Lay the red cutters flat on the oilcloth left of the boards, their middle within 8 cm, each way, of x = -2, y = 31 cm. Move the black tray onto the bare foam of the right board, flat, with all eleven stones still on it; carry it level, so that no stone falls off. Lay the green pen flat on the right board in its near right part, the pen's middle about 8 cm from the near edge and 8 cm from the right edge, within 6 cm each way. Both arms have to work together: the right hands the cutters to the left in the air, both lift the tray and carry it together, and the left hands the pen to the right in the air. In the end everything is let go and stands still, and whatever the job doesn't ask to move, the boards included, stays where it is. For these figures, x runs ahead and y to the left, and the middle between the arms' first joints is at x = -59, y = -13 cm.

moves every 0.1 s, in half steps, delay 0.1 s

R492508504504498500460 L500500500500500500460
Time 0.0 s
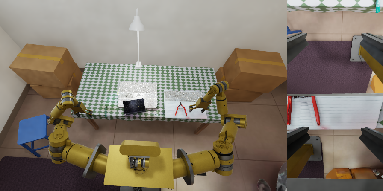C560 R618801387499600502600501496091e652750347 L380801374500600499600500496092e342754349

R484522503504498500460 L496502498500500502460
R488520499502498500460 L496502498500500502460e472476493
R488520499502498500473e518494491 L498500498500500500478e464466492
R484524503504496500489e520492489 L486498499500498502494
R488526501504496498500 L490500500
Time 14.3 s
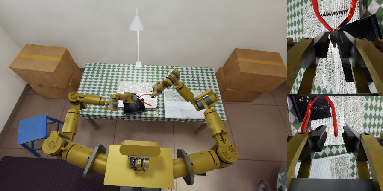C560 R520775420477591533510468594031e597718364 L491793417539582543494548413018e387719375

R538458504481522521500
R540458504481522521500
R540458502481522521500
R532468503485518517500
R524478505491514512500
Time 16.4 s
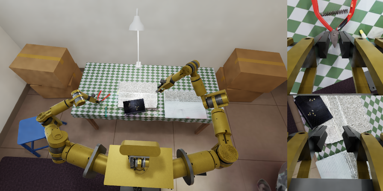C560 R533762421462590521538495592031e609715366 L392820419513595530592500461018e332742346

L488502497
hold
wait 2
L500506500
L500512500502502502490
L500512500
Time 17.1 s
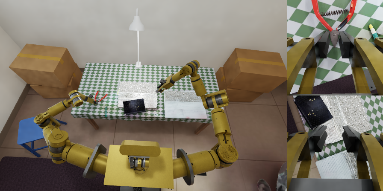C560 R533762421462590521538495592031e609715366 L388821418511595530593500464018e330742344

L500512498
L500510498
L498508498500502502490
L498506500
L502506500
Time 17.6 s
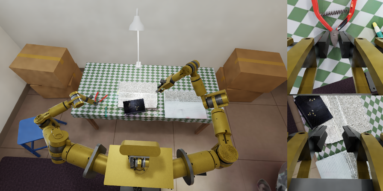C560 R533762421462590521538495592031e609715366 L388823418510595530593501464018e329742343

L500506500
L500506498
L500506498502502500490
L500506500
L498506498
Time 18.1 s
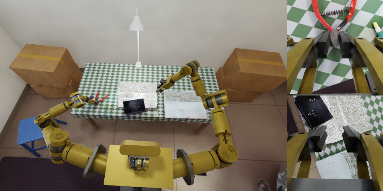C560 R533762421462590521538495592031e609715366 L389825418511594531593502463018e329743343

L500504500
L500506500
L500506500500500502490
L500506498
L502504498
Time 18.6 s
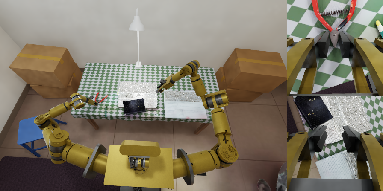C560 R533762421462590521538495592031e609715366 L388826418510594532593502463018e329743342

L500504500
L500506500502502502490
hold
hold
hold
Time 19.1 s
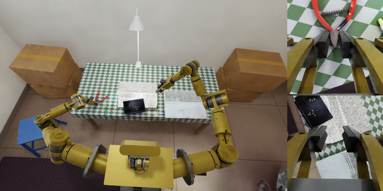C560 R533762421462590521538495592031e609715366 L388827418509594532592504462018e329744342

hold
L500490496500500498515
L498480494500500500515
L506466494498498496513
L518454491497496488500
L518454495499494486500
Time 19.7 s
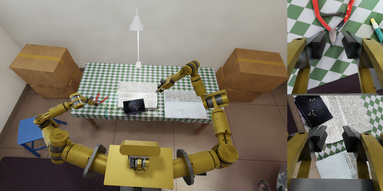C560 R533762421462590521538495592031e609715366 L390823415512594530593500462030e329742342

L518460497497494488500
L510478500498498494500
L502492504
hold
hold
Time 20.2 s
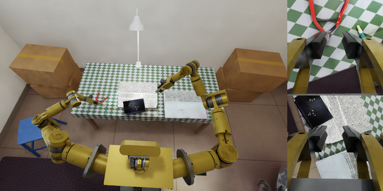C560 R533762421462590521538495592031e609715366 L393816415518594530594493465030e328742342

L516502497500500496500e502506498
L562508489499502486500e512526499
L619518475499506474500e526554497
L664522457494506460500e538580490
L688520440488502448500e547602474
L689512428483496443500e554616454
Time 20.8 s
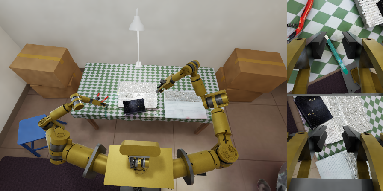C560 R533762421462590521538495592031e609715366 L420818410540587528588471463030e333753339

L673502422479486439500e559622427
L639496432475478437500e558618401
L599500440471472443500e555604385
L556502459472466451500e551582380
L523512471474466461500e543560384
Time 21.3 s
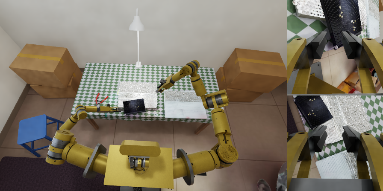C560 R533762421462590521538495592031e609715366 L455816396576559527564424489030e347781319

L501518480477472471500e534540406
L495514486485484483500e521520441
L498508494496494494500e507508476
hold
hold
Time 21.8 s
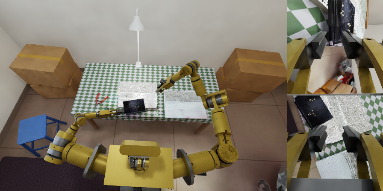C560 R533762421462590521538495592031e610716366 L456818393581549533549413509030e353789302

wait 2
R494508500500500502500e500506500
R480528497494504508500e504528500
R462556492487510519500e510556496
R447582482481514527500e518584491
R441600475475518531500e523604481
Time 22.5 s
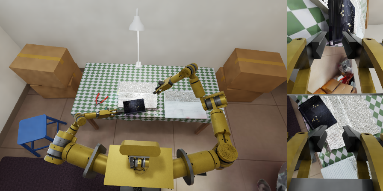C560 R525769419454587517543505590031e611723365 L456818393581549533549413509030e353789302

R442612464468524535500e527618471
R444614458462530540500e534628456
R454614456458534540500e540628442
R468608455456538538500e543624430
R484602455456540536500e545614420
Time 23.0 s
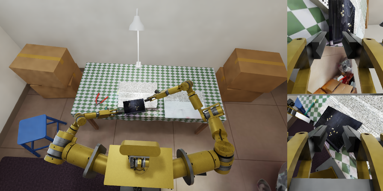C560 R509794411427568509555550567031e619753355 L456818393581549533549413509030e353789302

R496596456455540532500e546602414
R510588462457540528500e544584414
R517574467461536524500e540568418
R523564471467528517500e533550430
R521548477477522513500e524534447
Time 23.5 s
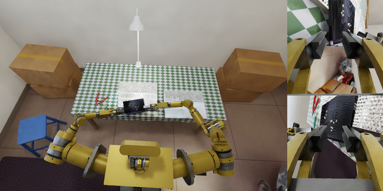C560 R508813403415550516552583521031e629775335 L456818393581549533549413509030e353789302

R515532485486514507500e516520465
R508516492494504500500e505508488
R502504498
hold
hold
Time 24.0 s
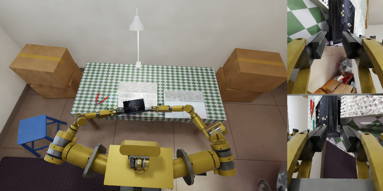C560 R511818401414548519550586509031e632780328 L456818393581549533549413509030e353789302

hold
R496504502500500500494 L504504500498500500494
R492506502500500502494 L510508500498500500494
R492504500500500502495 L510508502500498500495
R494506500 L508506500
R496506502 L508506500
R494504500 L508506502
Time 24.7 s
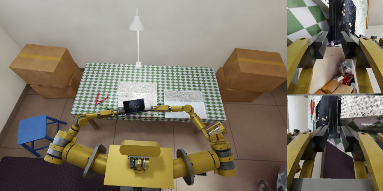C560 R510819401414547519549587509026e631780329 L458819394580549534549413509025e355790301

R494504500 L508506500
R494504502 L508506500
R494504502 L506506500
R496502500 L506504500
R496502500 L504502502
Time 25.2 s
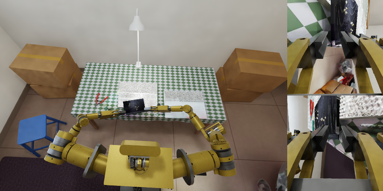C560 R509820402414547519549587509026e629781329 L459821393580549534549413510025e356790301

hold
R496502500 L502502502
R496502500 L504502502
R496502500 L504502502
R496502500 L504502502
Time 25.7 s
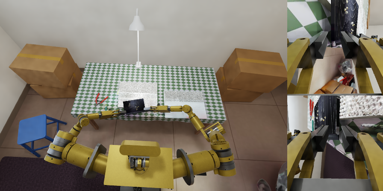C560 R508821402414547519549587509026e628781329 L460822394580549534549413510025e357791301

R496502500 L504502502
R496502500 L504502502
R496502502 L504502502
R496502502 L504502500
R494502500 L504502502
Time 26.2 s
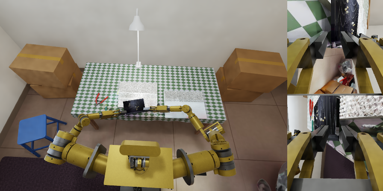C560 R507821402414547519549587509026e627781329 L461822394580549534549413510025e358791302

R494504500 L504502502
R496502500 L504502502
hold
hold
hold
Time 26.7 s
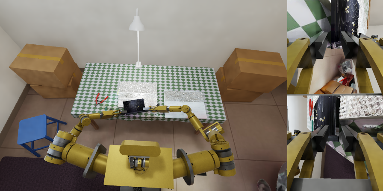C560 R506822402414547519549587509026e627781329 L462823394580549534549413510025e359791302

hold
R500500500502500500475 L500498500500500500475
R500500500502500500475 L500500500500500500475
R500500500500500500487 L500500500500500500486
R500500500500500500489 L500500500500500500486
R500500500500500500489 L500500500500500500486
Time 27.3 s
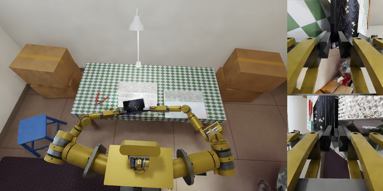C560 R506822403414547520549586509012e627781329 L462823395580549534549413510014e359791302

R500500500500500500489
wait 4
R500494500 L500492500
R500486500 L500486500
R500480500 L500480500
R500476500 L500476500
R500478500 L500478500
R500480502 L500480502
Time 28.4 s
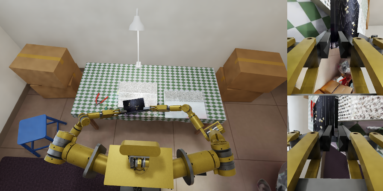C560 R507818403414547520549587509012e628780330 L462819394580549534549413510014e358791303

R500490502 L500490502
L500496500
hold
hold
hold
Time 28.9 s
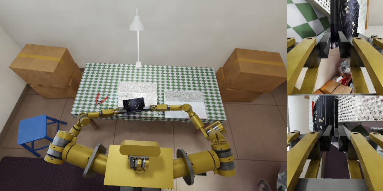C560 R507816403414547520549587508012e628779331 L462817395580549534549413510014e358791304

R510500496 L510500500
R520500493 L520500497500502500490
R526500493500502500490 L526500495
R528502493 L526500495500502500490
R528504491500502498490 L528500493500504498490
R518502495 L518498497
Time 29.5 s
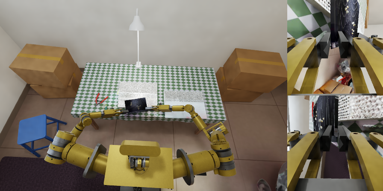C560 R512816401414547521550586508012e633779328 L467817394581549533549413509014e361791305

R518502495 L516500497
R524502493502502500490 L524500497
R528502491 L528500495500502500490
R530504489500502500490 L528500495500504500490
R520504493 L518500497
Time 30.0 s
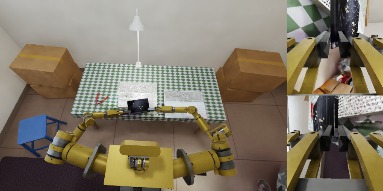C560 R518816399415547522550586508012e639779325 L473817393581549531549413508014e365792306

R518504493 L518500497
R524500493500502500490 L524500495
R528502491 L528500493500502500490
R528504489500502500490 L528500495
R520504493 L520498497500502500490
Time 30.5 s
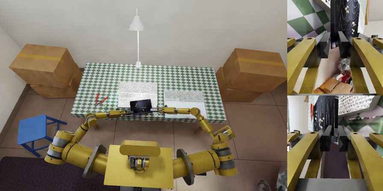C560 R523816398415547524550586507012e644779322 L479817391582549530549413507014e369793307

R520502493500502498490 L520498495
R526500491 L524500497500502500490
R530502489500502500490 L530500495
R528502491 L528498495500504500490
R520504493 L520498495
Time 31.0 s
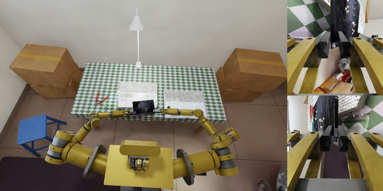C560 R530816396416547525550586506012e650778318 L485817390582549529550413506014e373794309

R520502493500502500490 L520498497
R524498493 L526500495
R528504489500502498490 L528500493500502498490
R528502489 L528500493500504498490
R520500491500502500490 L520500497
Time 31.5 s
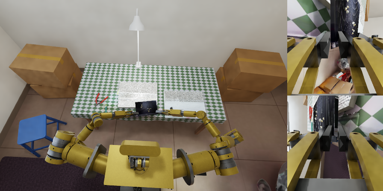C560 R536816394416547527550586505012e655776314 L490817389583549527550413505014e377794310

R520502493 L520498497
R526502491 L524498495500502500490
R528502491500502500490 L528500495
R528502489 L528500497500502500490
R520504491500502500490 L522498495
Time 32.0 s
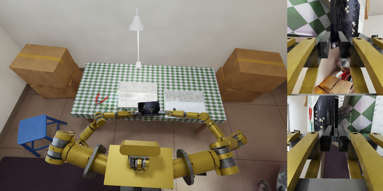C560 R541816392416547528550586505012e660775311 L496817388583549526549413504014e380794311

R520504493 L520498495500502500490
R524502489500502500490 L524500495
R528502489 L528498495500504500490
R528502489498502498490 L530498493
R520502493 L520498497
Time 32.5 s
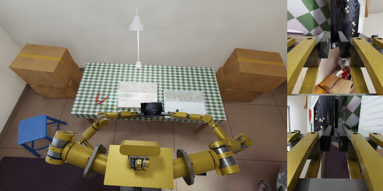C560 R548816390417547530550586503012e665772306 L503817387584549524550413503014e385794313

R520502493 L520498495
R524502491500502500490 L526500495500502500490
R528502489 L530500495
R527502487500502500490 L528498495500504500490
R520502491 L520498495
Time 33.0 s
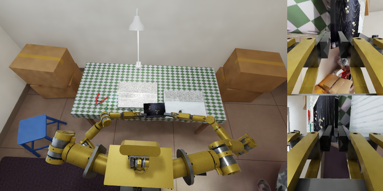C560 R554816388418547531550586503012e670769302 L509817386584549523550413502014e389794314

R520504489 L520498497
R524502491500502500490 L526500495
R526502489 L530500493500502500490
R527502487500502498490 L528500493498504500490
R518502491 L520498495
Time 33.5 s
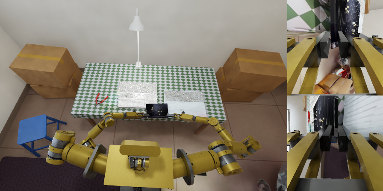C560 R560816386418547533550586502012e674767298 L515817385584549521550414501014e393793315

R518504489500502500490 L520498497
R524500491 L526498495500502498490
R527504487 L530498493e507494514
R528502489500502500490 L528500495500502500490e505494518
R518502491 L518502495
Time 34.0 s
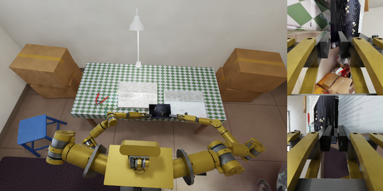C560 R566816384419547535550586501012e677764293 L521817384585549519550413501014e396792318

R518504489 L520498495
R522502489498502498490 L526498495500502500490
R525502487 L530498495e511492518
R525502487 L530498495500504500490e507492520
R518502491500500500490 L518500495
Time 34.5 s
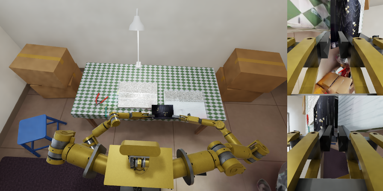C560 R572816382420548536551586500011e680762289 L527818383585550518550414500014e399791320

R518502491500502500490 L520496497
R522500489 L526498495
R525502487500502500490 L530498493500504498490e509492518
R525502487 L530498493e505490524
R516500489 L518500497
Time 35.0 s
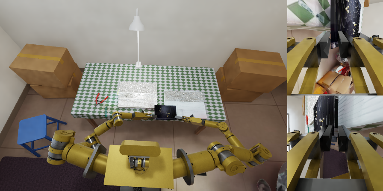C560 R578816380421548538551586499011e681761284 L533818382586549516550413499015e402789323

R516500491500502500490 L520498495
R522500491 L526498495500502500490
R525502487498502502490 L530498493e511488522
R526500489 L530496495500502500490e509486524
R516500491 L518498497
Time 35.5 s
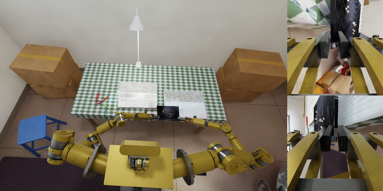C560 R584816378421547539551586498011e681761279 L539818380586549515550414498015e404787326

R516500491500502500490 L520498497500502500490
R522500489 L526498495
R524500489500502500490 L530496493500504500490
R526500489 L530496493e511484524
R516500491500502500490 L522496497e501486522
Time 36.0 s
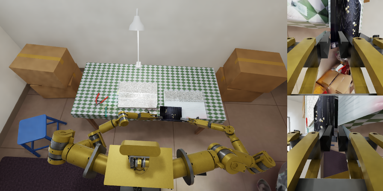C560 R590816376422547540551586497011e680761274 L545818379586550513551414497015e408785329

R516500491 L520500497500502500490
R522498489 L526498495
R524498491500502500490e489512476 L530496495500502498490
R524500491e485514477 L530496493e513484519
R516498495 L520496495500502500490e505484522
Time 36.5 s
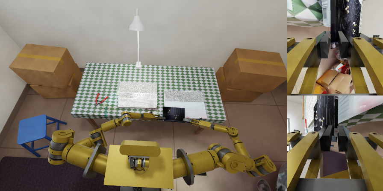C560 R597817374423548542551586496011e679762269 L551818378586549512550414496015e411782332

R514500493500502502490 L516500497
R516502491 L520500497
R516504491500502500490 L522502495498502500490
R516502493 L520502495e509484520
R512502493e488514491 L516500497e503486520
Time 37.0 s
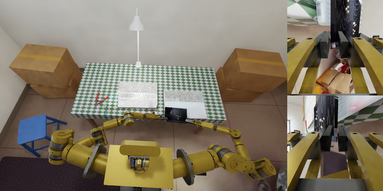C560 R601817373423547543550586495011e678763266 L556819378586550510550414495015e414779335

R504508496e486518495 L508506500
R500508502 L504508500
R500510500 L504510498
R498508498 L504510498500502500490
R498508498 L504508498e495492512
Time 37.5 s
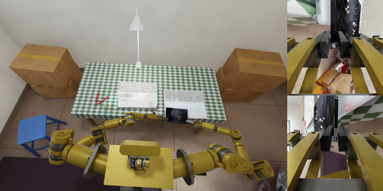C560 R603819372423547543550586495011e676765265 L557821377586550510551414495015e415777337

R498504498 L502504500
R498504500 L502504500
R500506500 L504504500
R500504500e492510500 L504504500
R500504502e492510500 L504504500
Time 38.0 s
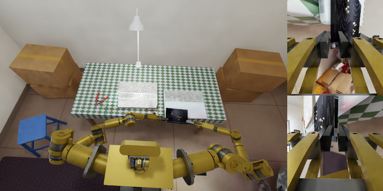C560 R603822372423547543550586495011e675766265 L558823377586550510551414495015e414776339

R500502504 L502504502e495490514
R498502500 L504502500e493490516
R498502500 L502504502
R500502500
R498502500 L502500500
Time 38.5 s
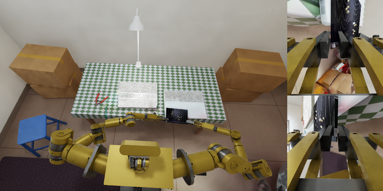C560 R604823373423547543551586496011e674767266 L558824378586550510550414494015e414775341

R500502502 L504502502
R500500502 L506502502
R500500502 L506500502
R500500502 L504500500e499490514
R500500502 L504500500e497488514
